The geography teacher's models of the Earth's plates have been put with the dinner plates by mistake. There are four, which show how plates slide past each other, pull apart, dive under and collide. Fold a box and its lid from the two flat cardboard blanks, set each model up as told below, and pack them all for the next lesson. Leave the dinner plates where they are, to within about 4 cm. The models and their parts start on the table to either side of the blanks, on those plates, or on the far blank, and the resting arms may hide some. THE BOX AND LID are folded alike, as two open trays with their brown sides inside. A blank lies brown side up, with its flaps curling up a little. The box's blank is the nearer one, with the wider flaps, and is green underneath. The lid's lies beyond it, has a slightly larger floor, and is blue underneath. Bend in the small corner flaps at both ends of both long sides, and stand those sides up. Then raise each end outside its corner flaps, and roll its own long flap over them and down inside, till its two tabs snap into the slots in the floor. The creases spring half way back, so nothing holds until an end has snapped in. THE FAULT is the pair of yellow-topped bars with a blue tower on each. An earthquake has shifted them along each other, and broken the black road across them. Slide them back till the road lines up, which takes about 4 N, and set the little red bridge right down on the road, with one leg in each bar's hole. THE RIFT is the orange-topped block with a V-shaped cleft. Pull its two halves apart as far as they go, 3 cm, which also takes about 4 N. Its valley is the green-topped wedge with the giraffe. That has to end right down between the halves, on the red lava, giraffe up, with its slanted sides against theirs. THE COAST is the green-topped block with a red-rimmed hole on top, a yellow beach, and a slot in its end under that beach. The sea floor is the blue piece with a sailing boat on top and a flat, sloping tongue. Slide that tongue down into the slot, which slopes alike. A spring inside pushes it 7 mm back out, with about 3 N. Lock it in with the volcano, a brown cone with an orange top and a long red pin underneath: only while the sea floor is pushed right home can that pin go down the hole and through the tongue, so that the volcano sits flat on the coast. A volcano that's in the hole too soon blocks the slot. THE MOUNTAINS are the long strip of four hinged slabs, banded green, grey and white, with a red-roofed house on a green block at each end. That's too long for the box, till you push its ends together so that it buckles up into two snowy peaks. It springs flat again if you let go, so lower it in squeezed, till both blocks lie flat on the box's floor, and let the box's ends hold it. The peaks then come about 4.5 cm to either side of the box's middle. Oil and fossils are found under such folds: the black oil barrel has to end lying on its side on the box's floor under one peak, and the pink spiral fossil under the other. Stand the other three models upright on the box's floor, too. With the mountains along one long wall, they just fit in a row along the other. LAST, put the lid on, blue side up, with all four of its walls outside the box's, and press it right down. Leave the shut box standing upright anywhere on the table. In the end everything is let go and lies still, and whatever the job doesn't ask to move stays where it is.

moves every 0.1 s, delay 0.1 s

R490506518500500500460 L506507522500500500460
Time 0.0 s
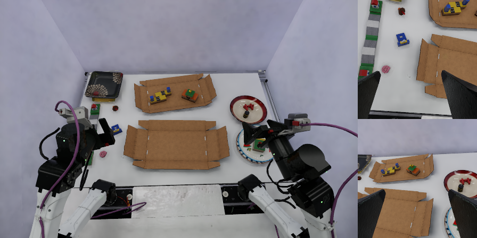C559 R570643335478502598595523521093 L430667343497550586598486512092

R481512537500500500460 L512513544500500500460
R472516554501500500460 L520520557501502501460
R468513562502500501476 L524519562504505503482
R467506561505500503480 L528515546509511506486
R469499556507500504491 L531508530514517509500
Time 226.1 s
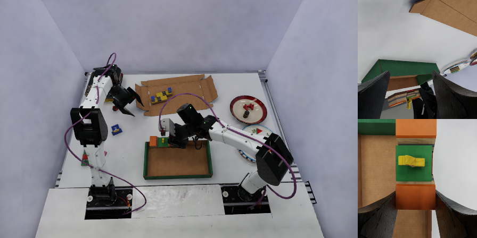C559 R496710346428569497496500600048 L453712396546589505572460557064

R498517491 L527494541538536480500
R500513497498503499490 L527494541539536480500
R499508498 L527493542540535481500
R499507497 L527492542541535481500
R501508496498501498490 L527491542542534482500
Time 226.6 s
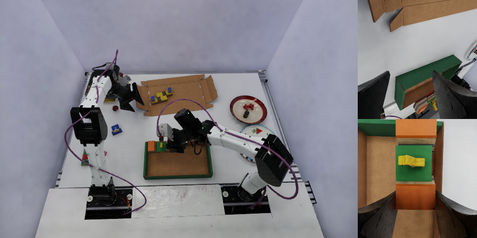C559 R495712344428569498497500600048 L455712401556582512581443514064

R501509495498501498490 L528491541543534482500
R502509495498501498490 L528492540544534483500
R502509495498501498490 L528493537544534484500
R502508496498501498490 L527494534543534485500
R501507496 L527491534544534485500
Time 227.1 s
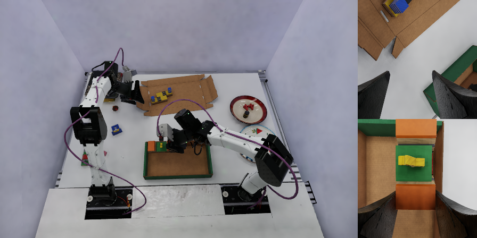C559 R495713344428569498497500600048 L456711408565573521574445462064

R501507496 L527488534546533485500
R501507496 L527489532546533486500
R501507496 L527490530546532486500
R501507496 L527486531548532487500
R501507496 L528493534546530487500
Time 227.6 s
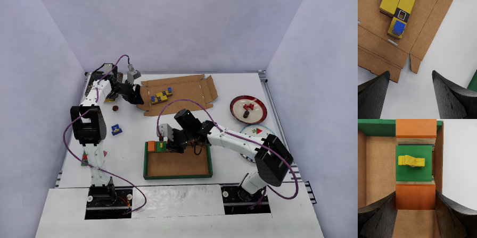C559 R495713344428569498498500600048 L457714413574562525551471419064

R501506496 L528500536544528487500
R501505497 L527497530534522486500
R501505497 L527497522523517486500
R501505497 L525495514514512486500
R501505497 L525491511510510486500
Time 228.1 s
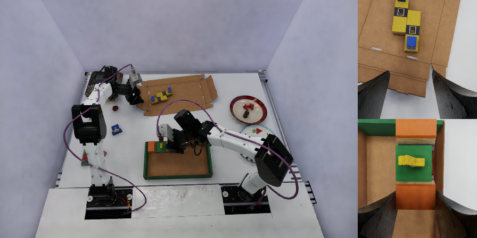C559 R495713344428570498498501600048 L458716419578555529536498407064

R501505498 L525490508508509486500
R501504499 L525491507507509486500
R500502500 L525491506506509486500
R500502500 L525491506506509486500
L525490506506509486500
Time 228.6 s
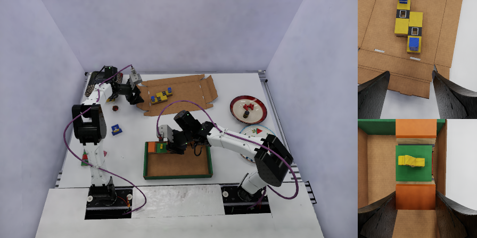C559 R496714343429570498498502600048 L458716420579555529535500406064

L525490506505509486500
L525491506505508486500
L525490506505508486500
L525490506505508485500
L525491506505508485500
L525491506505508485500
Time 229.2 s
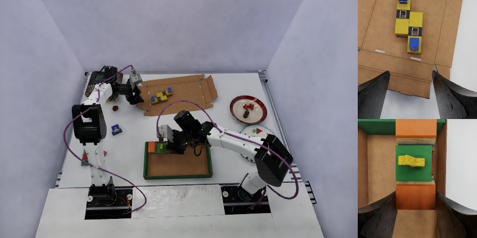C559 R495714343429570498498502600048 L458716420579554529534501406064

L524491506505508486500
L525490505504508486500
L524490505504508486500
L524490505504508486500
L524490505504508486500
L524490505504508486500
L524490505504508486500
L524490505504508486500
L523490506505508486500
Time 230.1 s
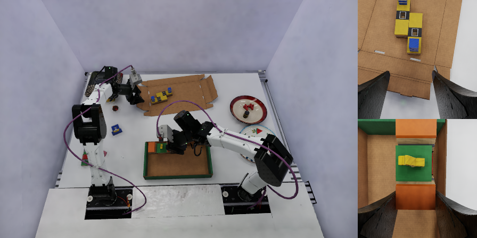C559 R495714343429570498498502600048 L458717420580553529534500406064

L520488506505507488500
L516485505505506490500
L514482504505505491500
L514481504505505491500
L513481504505505492500
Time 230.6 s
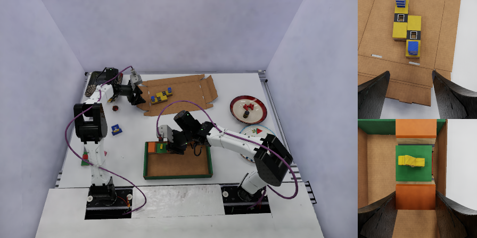C559 R496714343429570497498502600048 L459718421582550527533498405064

L513482503505505492500
L513482503505505492500
L513483503505505492500
L513483503505505492500
R499509499499500500490 L513483503505505492500
R499519499498500501490 L513483503505505492500
R499527499 L513483503505505492500
R498530499 L512484503505505493500
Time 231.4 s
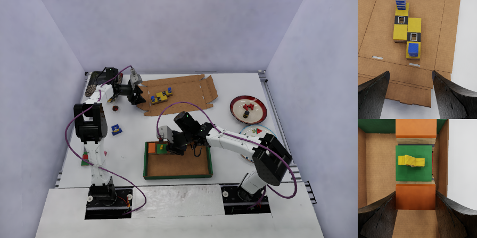C559 R496720343430571497499503600048 L460717421583548528532499405064

R495526501 L510487502504504495500
R492521502501499504490 L508491500502503496500
R491512503501499504490 L506495499501502497500
R490508502501499504490 L506496498500502498500
R490506502501499504490 L506497498
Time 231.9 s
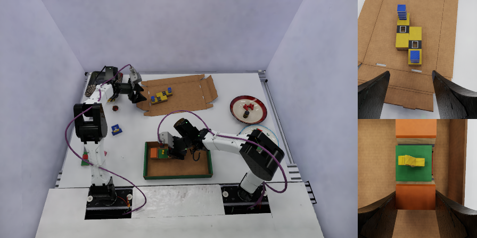C559 R496730343430572496499504600048 L461714422585544528530501405064

R491507501501499503490 L505498498
R493509500 L505498498
R495506499 L505497498
R496505500 L505498498
R497505501 L505498498
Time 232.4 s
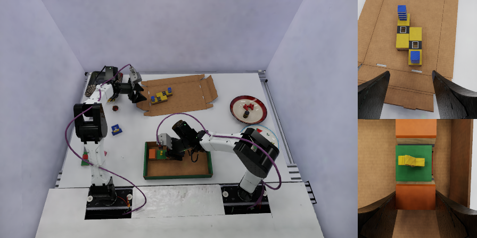C559 R494734343429571496498504600048 L461714422585544528530501405064

R497505501 L505498497
R498506500 L505498497
R499506500 L505499497
R499504500 L505498497
R498502500 L505498497
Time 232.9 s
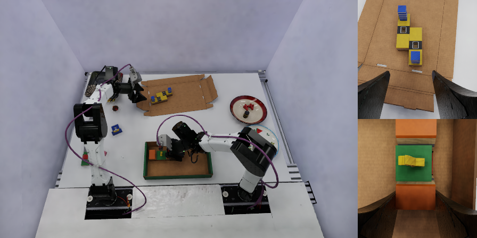C559 R494736343429570496498503600048 L461714422585544528530501405064

R499502500 L505498497
L505498497
L505498497
R501502499 L505499497
R501502499 L503499498
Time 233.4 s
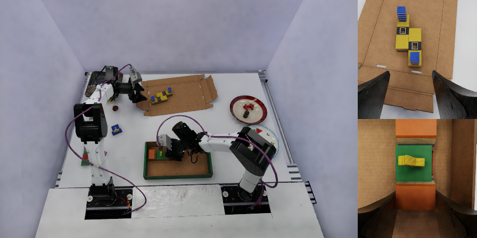C559 R493736343428570497498503600048 L462714422586543527529501404064

R501502499 L502499499
R501502499 L500500499
R501502499
R501502499
R501502499
R501502499
R501502499
R501502499
R501502499
